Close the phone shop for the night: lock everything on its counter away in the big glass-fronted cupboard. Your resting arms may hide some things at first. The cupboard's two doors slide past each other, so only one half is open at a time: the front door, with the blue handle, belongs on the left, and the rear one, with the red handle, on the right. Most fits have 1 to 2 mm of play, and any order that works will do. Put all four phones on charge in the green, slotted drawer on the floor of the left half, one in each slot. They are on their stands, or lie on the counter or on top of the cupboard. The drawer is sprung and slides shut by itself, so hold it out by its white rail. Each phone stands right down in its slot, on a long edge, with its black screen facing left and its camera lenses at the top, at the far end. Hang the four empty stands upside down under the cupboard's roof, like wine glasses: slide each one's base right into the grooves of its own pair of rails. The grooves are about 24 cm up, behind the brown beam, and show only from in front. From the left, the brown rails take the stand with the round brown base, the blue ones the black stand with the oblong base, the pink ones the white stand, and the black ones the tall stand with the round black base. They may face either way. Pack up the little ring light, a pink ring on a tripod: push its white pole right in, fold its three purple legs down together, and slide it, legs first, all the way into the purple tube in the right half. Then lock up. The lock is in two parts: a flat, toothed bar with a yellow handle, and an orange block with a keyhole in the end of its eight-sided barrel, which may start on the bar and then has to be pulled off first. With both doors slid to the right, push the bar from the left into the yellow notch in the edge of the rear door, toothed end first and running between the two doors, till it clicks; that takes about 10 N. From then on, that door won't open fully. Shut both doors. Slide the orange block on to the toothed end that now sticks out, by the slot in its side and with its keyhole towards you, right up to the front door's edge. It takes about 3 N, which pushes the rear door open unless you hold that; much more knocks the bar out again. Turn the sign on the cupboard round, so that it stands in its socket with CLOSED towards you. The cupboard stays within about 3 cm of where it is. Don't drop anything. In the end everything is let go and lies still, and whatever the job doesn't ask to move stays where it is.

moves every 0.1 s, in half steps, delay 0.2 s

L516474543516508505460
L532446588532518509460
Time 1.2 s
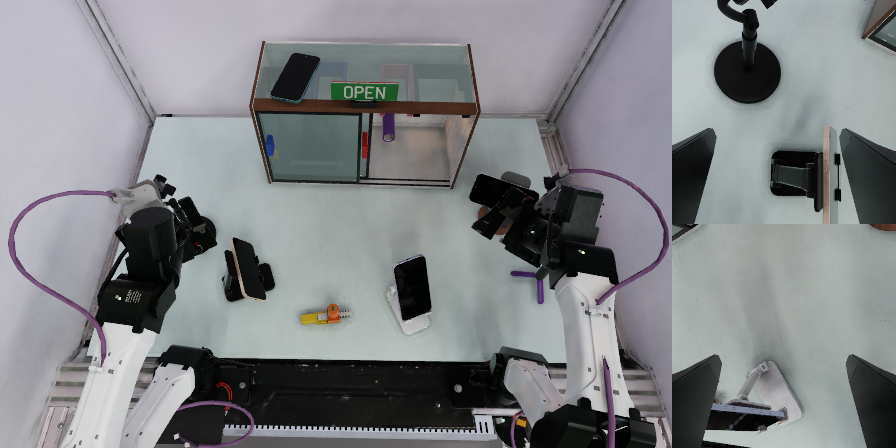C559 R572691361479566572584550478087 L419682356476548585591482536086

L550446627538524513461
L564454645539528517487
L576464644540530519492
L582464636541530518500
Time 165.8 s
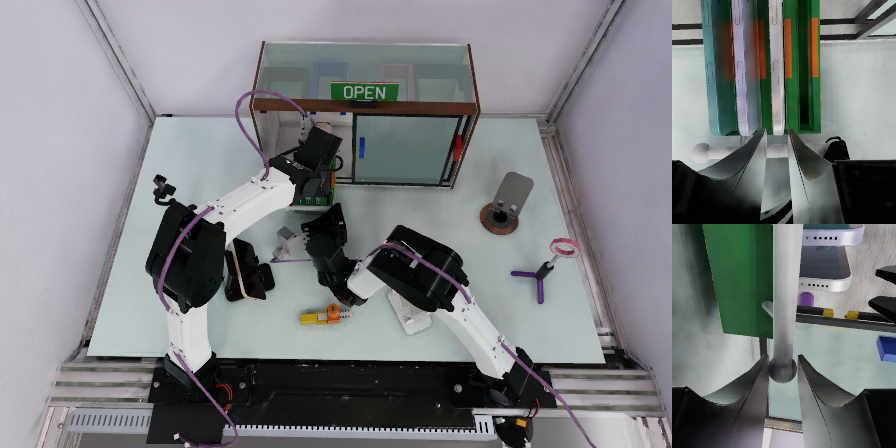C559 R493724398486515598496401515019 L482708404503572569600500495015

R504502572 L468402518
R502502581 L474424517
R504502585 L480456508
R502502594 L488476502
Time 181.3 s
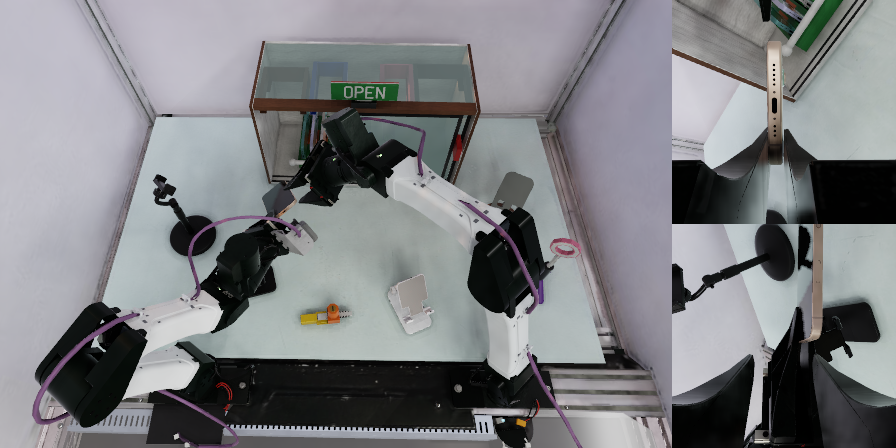C559 R472685381434567533562574475040 L461699378534515593556576467009

R501496497 L495446512519492486491
R501496497 L495452512515494489491
R502496499 L499462509512496492491
R502496499 L502472506509498495491
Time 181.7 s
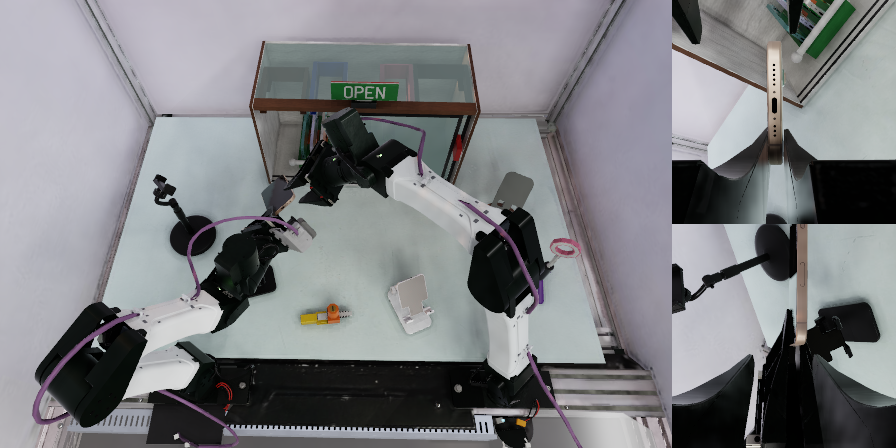C559 R472685381434567533562574475040 L461696379532510594560575471009

L502478506507500496491
L504484505
L503488503
L503492503
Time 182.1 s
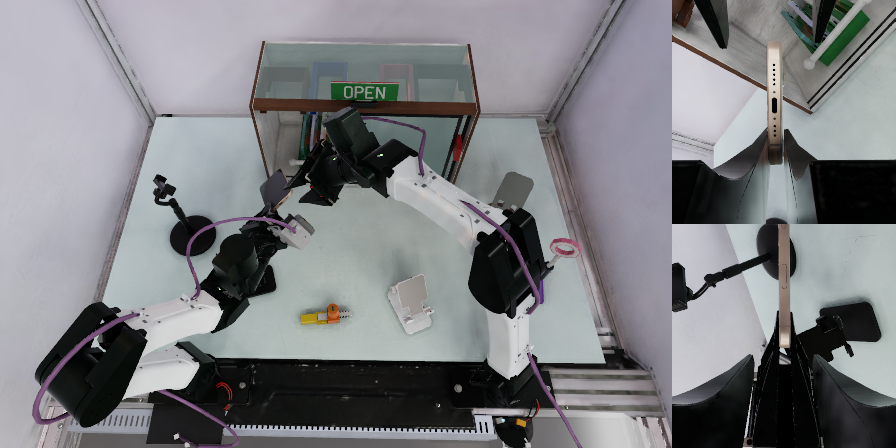C559 R473684381433566534562575475040 L460693380531506595562574475009

L503496501
hold
hold
hold
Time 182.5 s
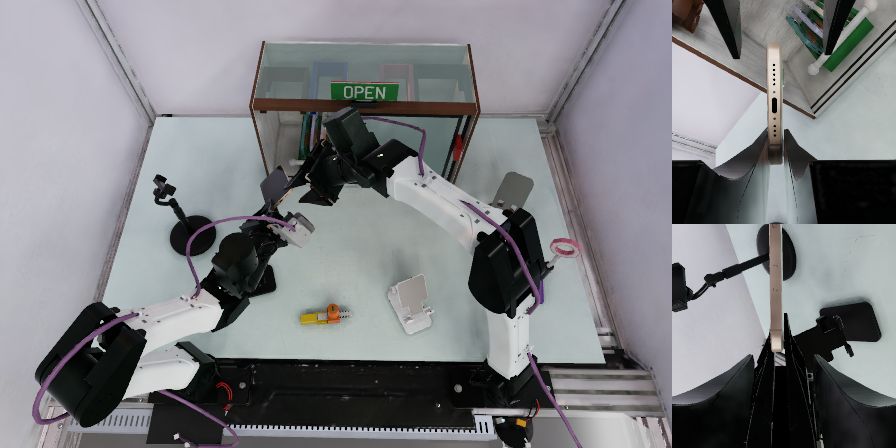C559 R473684381433566534562575475040 L461692380531504595563574476009

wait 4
R494502506
R487504512
R480514517 L500504500
R476534516 L500504500
R475560514492498494500
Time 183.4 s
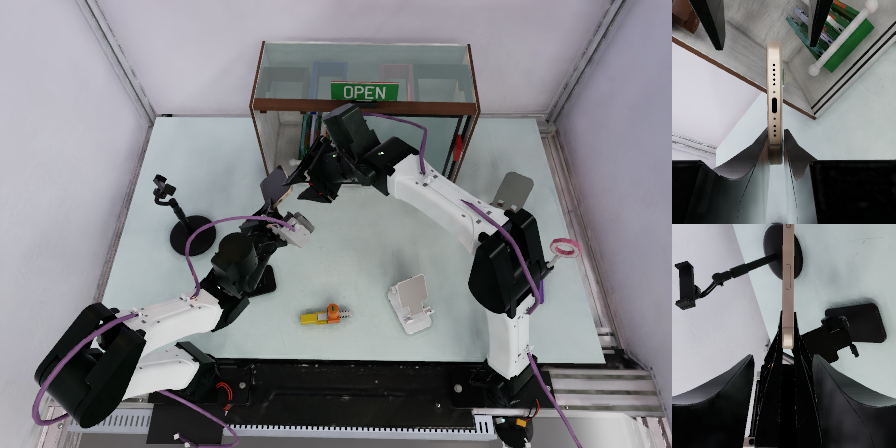C559 R472680382432564535560576478040 L461692380531504595563574476009

R473574513491498492500
R474570512491498492500
R474558510494500495500
R474548512
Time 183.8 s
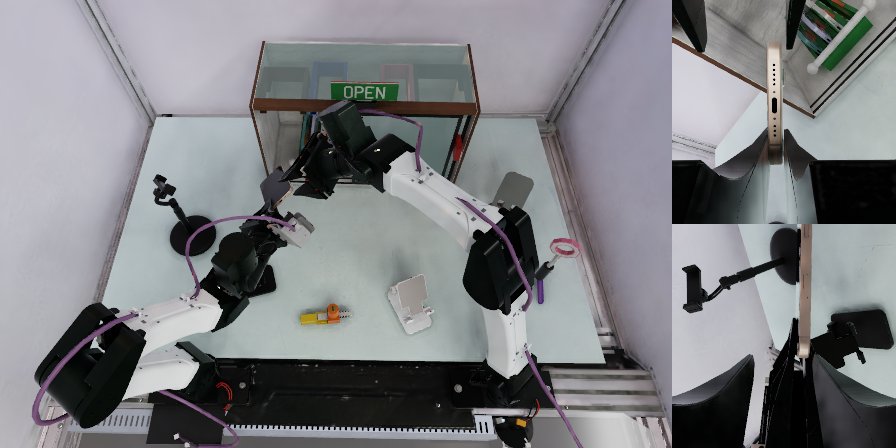C559 R470682384432564535561576478040 L461692380531505595562574476009

R475546514
R475548514
R479546515
R483544512
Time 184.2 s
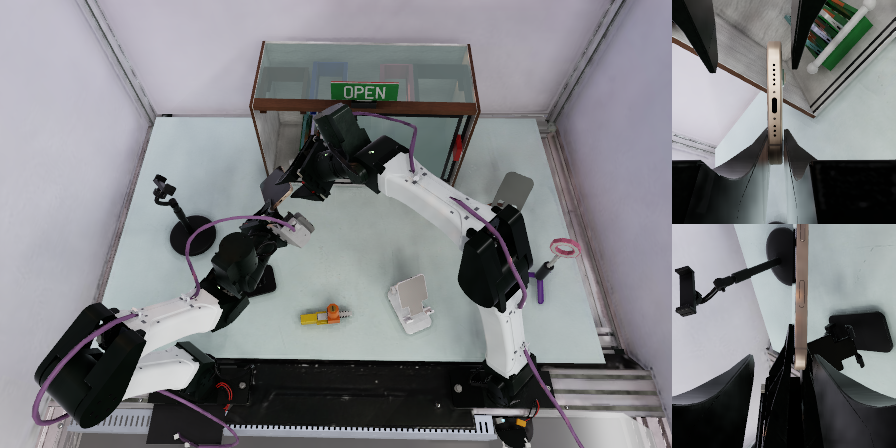C559 R468684384432565534561576478040 L461692380531505595562574476009

R485540511
R484538509
R486538509495500497460
R486538509495500497460
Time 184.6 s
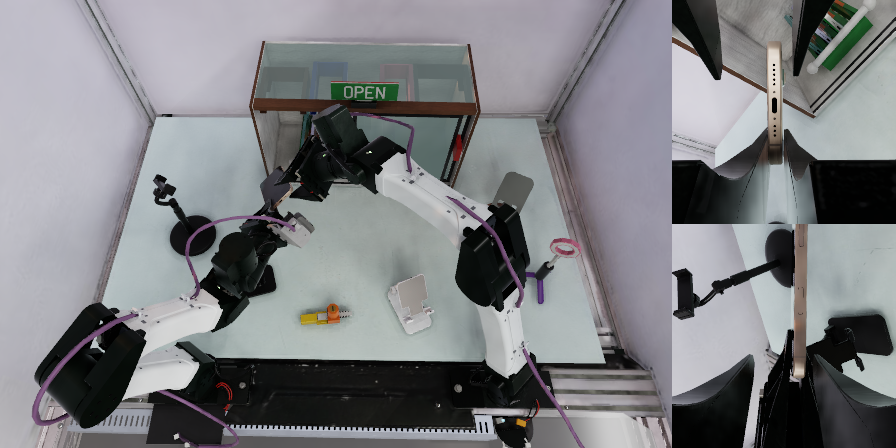C559 R467685385432565534561576478040 L461692380531505595562574476009

R488534508495502497475
R489520505498500501492 L510502497
R493516504498502501492 L513498496
R495514504500502500492 L513496496
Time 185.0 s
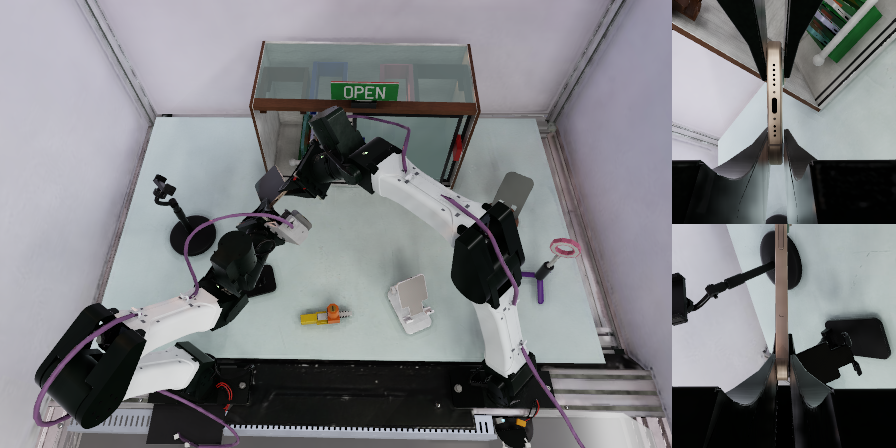C559 R466688385433566533562575477009 L458693381528506596563574477009

R495512504 L513496496502506499491
R497512503 L513494496502506499491
R497512503 L513494496502506499491
R497512503 L513494496502506499491
R497512503 L513494496502506499491
R497512503 L513494496
R497512503 L513496496
R497512503 L513494496
R497512503 L513494496502506499531
R497512503 L513494496502506499531
R497512503 L510496497502504499527
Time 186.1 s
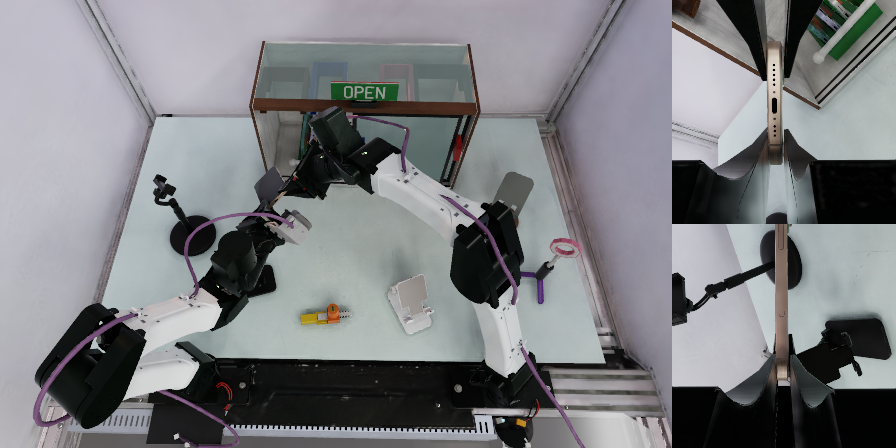C559 R466688385432566533562575477009 L458693381527506596563574477010

R503496497 L480514504495492504500
R506478498 L469526508491486505500
R504472499 L473528506489486505500
R504472499 L474528504489488505500
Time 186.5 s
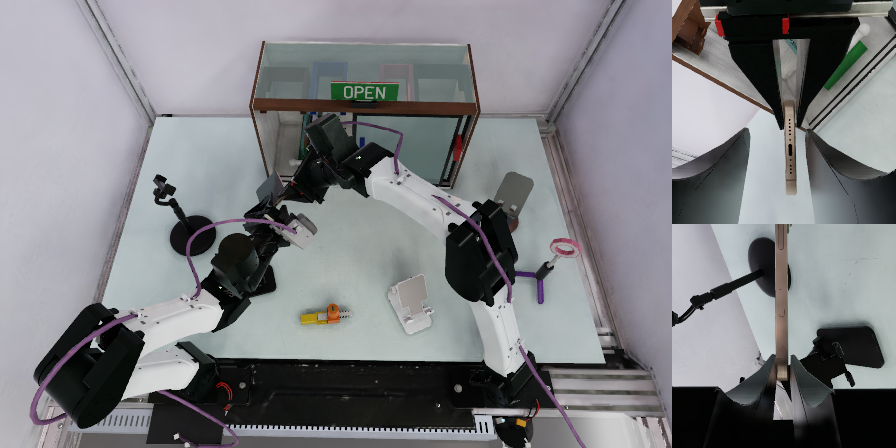C559 R465693386435568533564573475009 L464689379536500593563574476039

R505472496 L478526503491490505500
R503474497 L484520503493494504500
R503474495 L483528486490494507500
R502476493 L480538469486494509500
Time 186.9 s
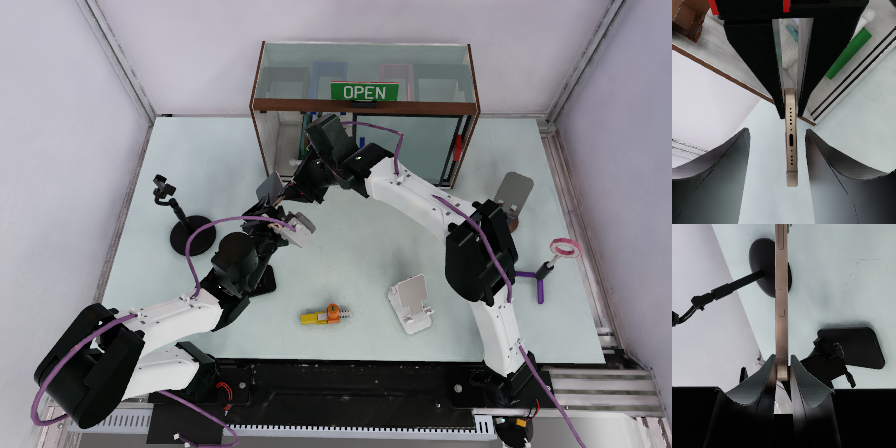C559 R465693386435568534564573475009 L462690380532503595563574476039

R500482494 L474536450488494508500
R501494496 L469536434488494508500
R520510504509506476492 L490536428490510509500
R542520512522512451492 L509532428493524511500
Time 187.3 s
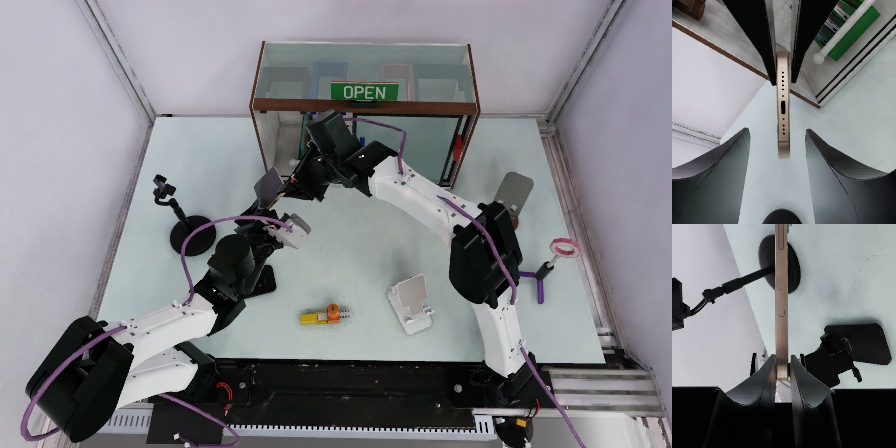C559 R465689385433566534562575477009 L457691377528506596562575477039

R554518512535512432492 L505516444498532513505
R556508512545508423492 L501504458503536518505
R559504513550502417492 L488500483506534532500
R567512519548500412492 L477508505503530543500
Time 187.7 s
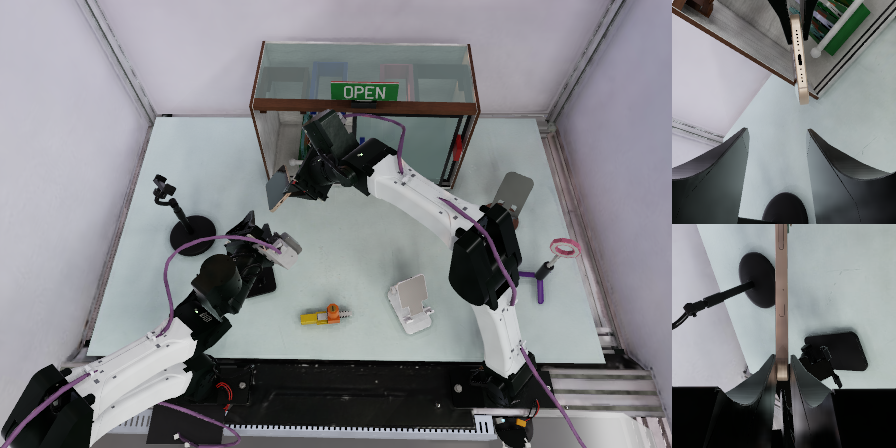C559 R469689386445572542572567481009 L455688368533503594561576476041

R579516532547502408492 L486524528495530558500
R587522544545506404492 L501522542489532566500
R595526548543510403492 L525514559487536567500
R598522547540514401492 L536518568486538567500
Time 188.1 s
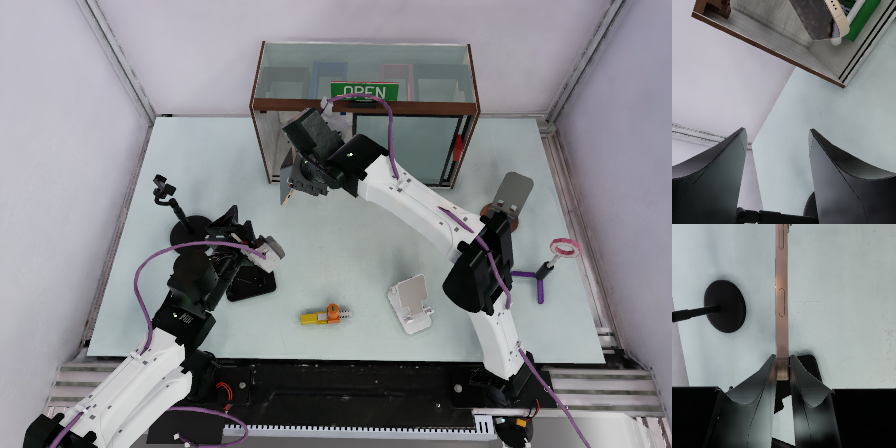C559 R473682386464572560588547496009 L447687370537507593545586475043

R583512543535514418492 L545536576483540566500
R565498540532514435492 L545548578480540565500
R549504531523510453492 L540554582479534561500
R539512523515510462492 L536558587479530561500
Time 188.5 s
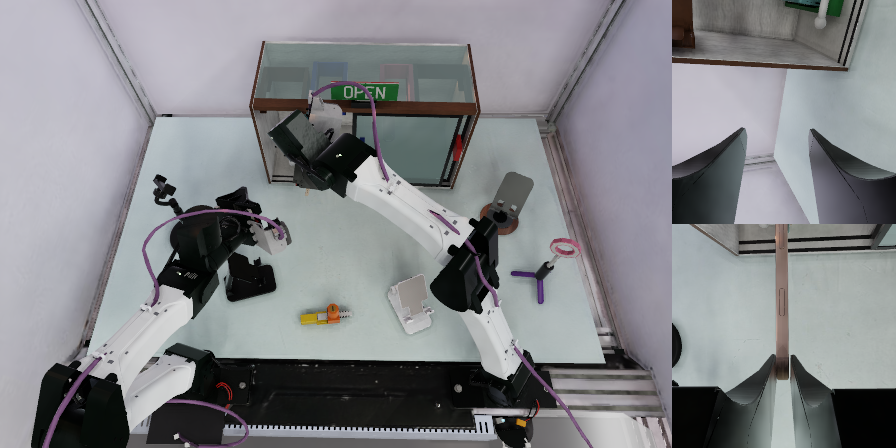C559 R481681391488567573598518500009 L449690382542530586512592462043

R528518516509508470492 L531568591476524556500
R523520514506508473492 L527578592470520551500
R521522512505508475492 L522582591467508542500
R518522511505508475492 L518584591466500532500
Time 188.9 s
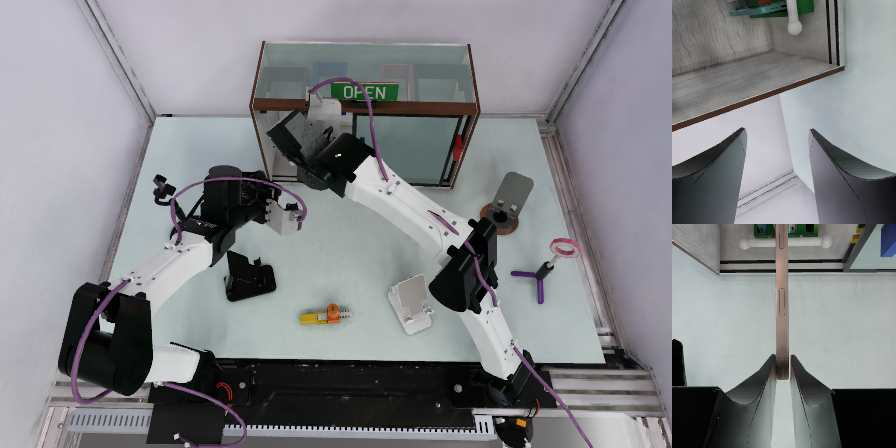C559 R484679393494564577599510499009 L453698398539552576481585451043

R518524511504508478492 L520574584471490522500
R519520507503506482492 L526564578474484512500
R518508505503506489492 L541538571489486504500
R508496500 L548516573501486496500
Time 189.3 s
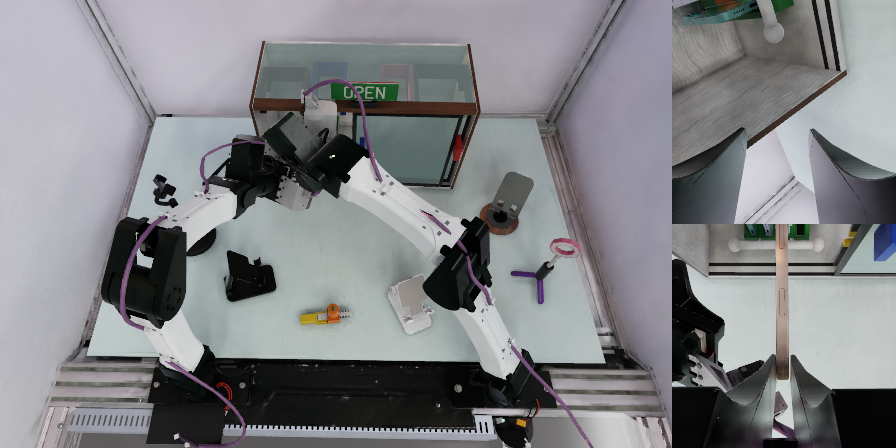C559 R485681394500563578600503498009 L455708415529567568470574440043

R487498485497496505492 L534532556500486494500
R470500478493490511492 L525556538494490495500
R461500477494488514492 L519550521494494495500
R465494490497492518492 L524534509496498495500
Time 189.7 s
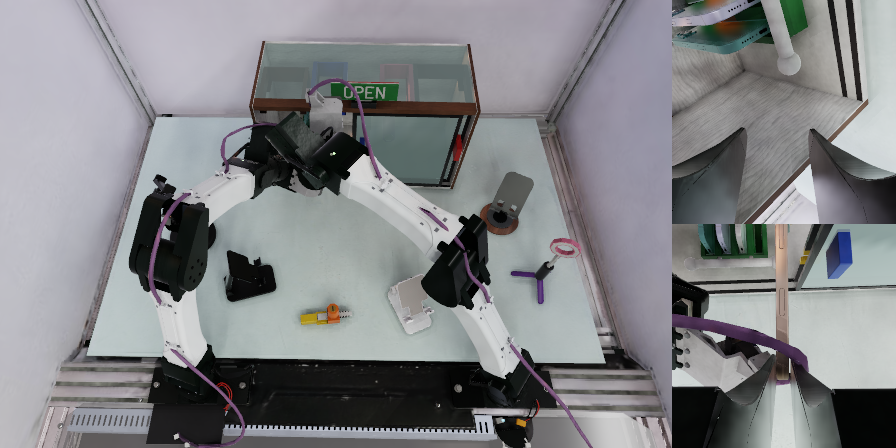C559 R492682397511560579599492492009 L459713425525571566471571436043

R468490499502496520492 L530508507502500493500
R472488505502498520492 L534496508503502491500
R472488505502498520492 L534498508503502491500
R474488504503498518492 L536498508503504491500
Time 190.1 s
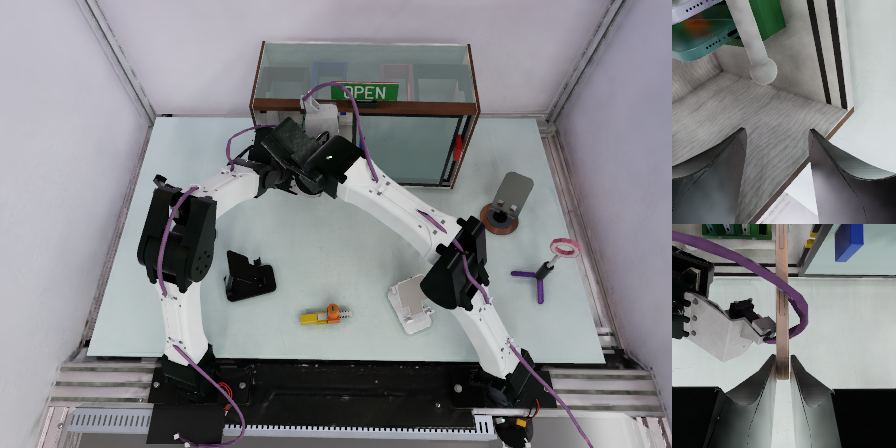C559 R491683394510562578599490495009 L457719426521573565472568432043

R474488504503498518492 L536498508503504491500
R474488504503498518492 L536498508503504491500
R485482500504498520492 L536496508503504491500
R496478495507496521492 L536498508503504491500
R510472484507498521492 L538498507503504491500
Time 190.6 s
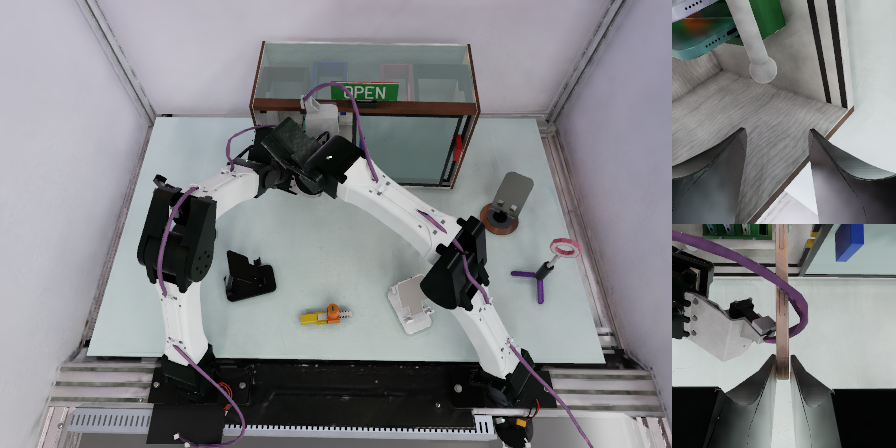C559 R491683394510562578599491495009 L457719426521573565472568432043

R521464479507500517492 L538496507503504491500
R525460480508502512492 L535498506503504491500
R526464481508504506492 L530500503502506493500
R524470484508504504492 L520504498501504496500
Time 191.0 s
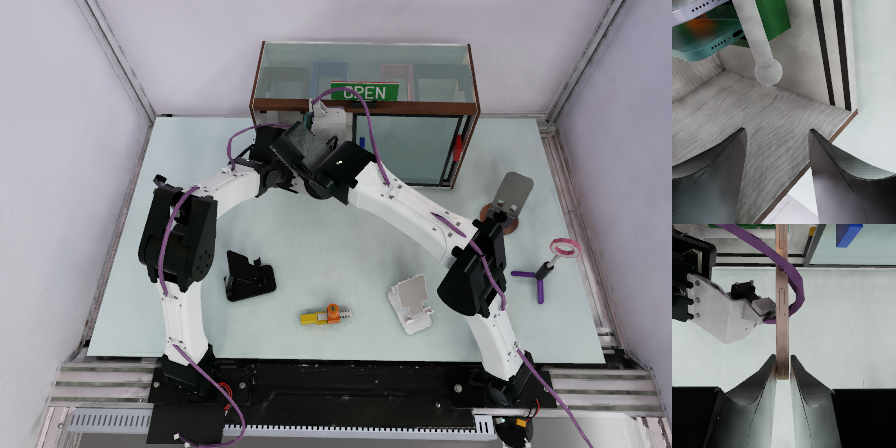C559 R493682390505563577600496497009 L458718427521572566473569433043

R521476487507504502492 L510506497
R518480490507504502492 L503506497
R518478492507504502492 L499506496
R517478493507502502492 L495506497
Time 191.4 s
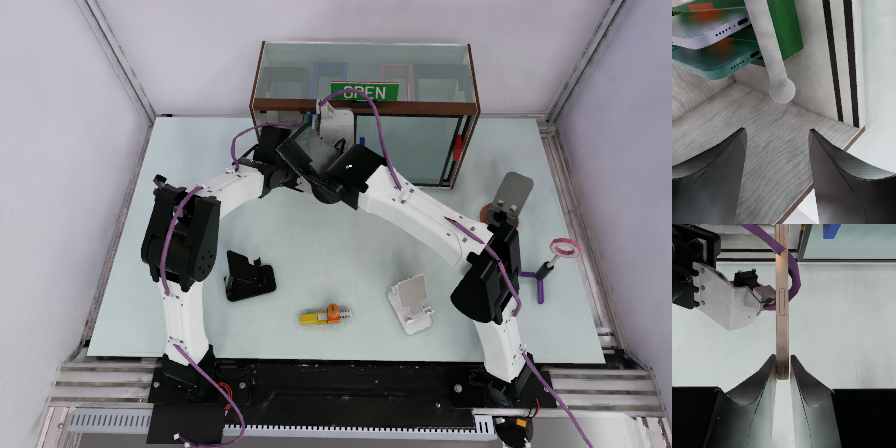C559 R495680387504563578600498497009 L462718427525571566474571434043

R518478492507502502492 L495504497
R525480492506504500492 L493504498
R537488499505506494492 L489500499
R547496510505510488492 L485500500
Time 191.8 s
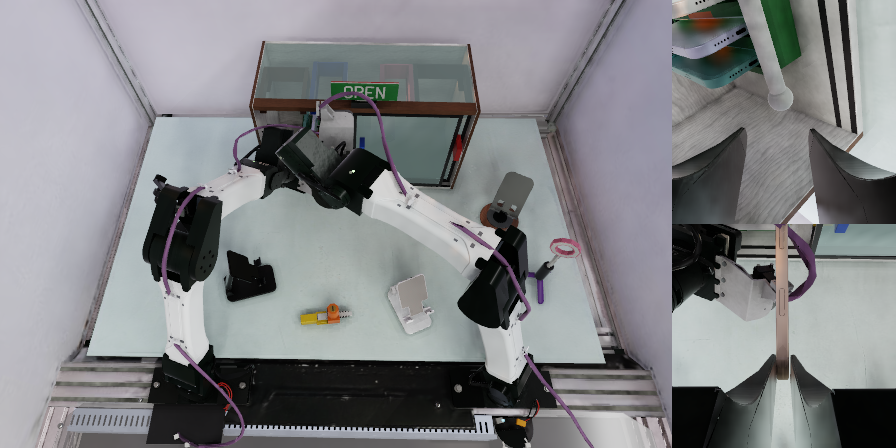C559 R492677383498562578600503500009 L463718427526571566473571434043

R552498517504512486492 L487500498
R552496519506512486492 L487500498
R552496519506512486492 L491500497
R552496519506514486492 L493500498
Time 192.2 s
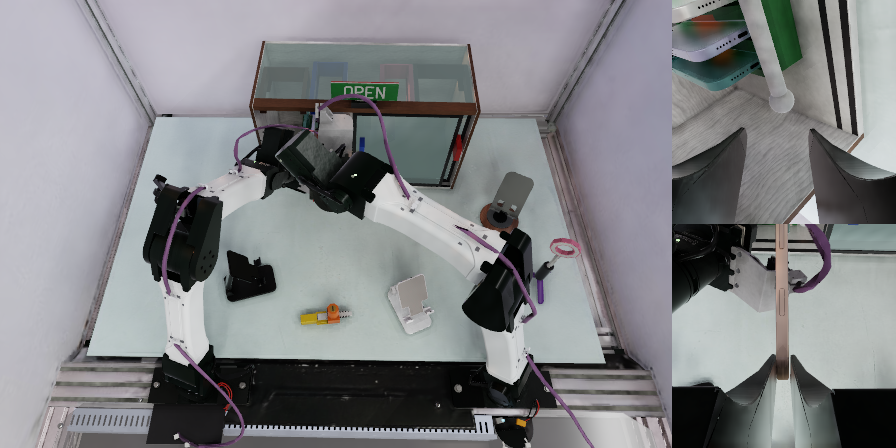C559 R491676381495563578600506502009 L463718427526571566473571434043

R547494517506512486492 L495500497
R543492516507512487492 L495500497
R538494513505510488492 L495500497
R530496507503506489492 L495500497
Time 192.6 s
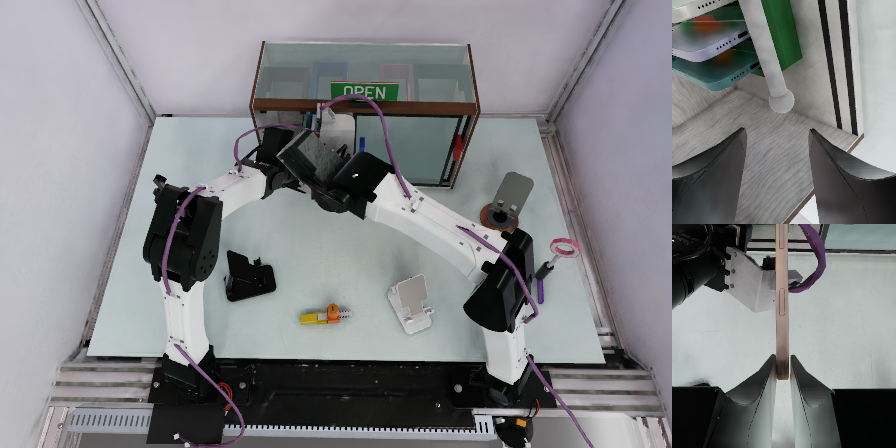C559 R493676382497562578600505500009 L463718427526571566473571434043

R517500501501504491492 L495500497
R506502498500500494492 L495502497
R501504497 L495500497
R497502499 L495500497
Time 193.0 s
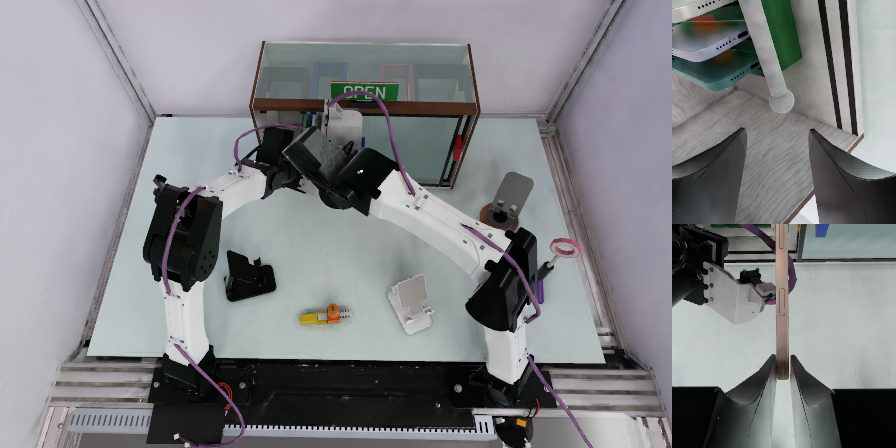C559 R497675384503561579600501496009 L463718427526571566473571434043

R496504499 L497500497
R496502499
R496502499
R496502499
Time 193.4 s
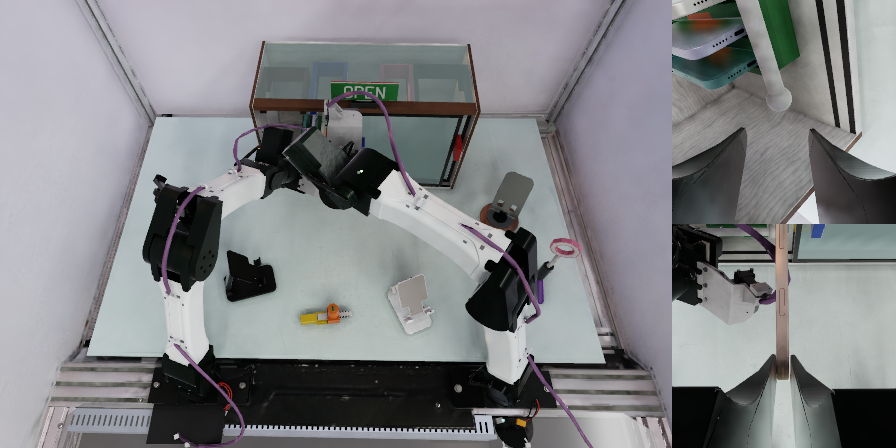C559 R498675384503561579600499496009 L463719427525571565473570434043

R496502499
R496502499
R496502501
L500496500
L500496500
R496502499 L500496500
R496502499 L501494502
L501494502
L501494502
L501496502
hold
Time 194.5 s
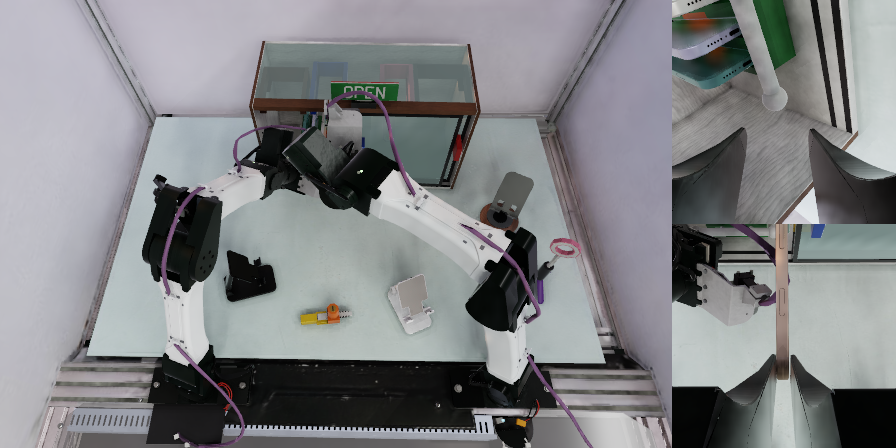C559 R498675384503561579600499496009 L463719427525572565473570434043

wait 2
L502506508
L507512515
L509518522
L511524528
L513528534
L513534534
L514534531
